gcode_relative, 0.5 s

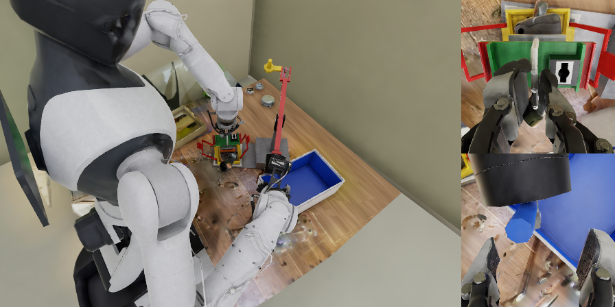R 352 -257 165, 54 46 -70, 56 -82 -10, 82. L 376 59 155, 13 21 -97, 84 -54 0, 6. Camera -6 -477 919, 35 47 -81, 80 -60 0

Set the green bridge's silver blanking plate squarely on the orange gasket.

T1 G91 G1 X0.0 Y0.0 Z0.0 A0.0 B0.0 C0.0 S83.5
T2 G91 G1 X-1.2 Y-1.7 Z-0.6 A0.4 B-0.1 C0.1 S0.0
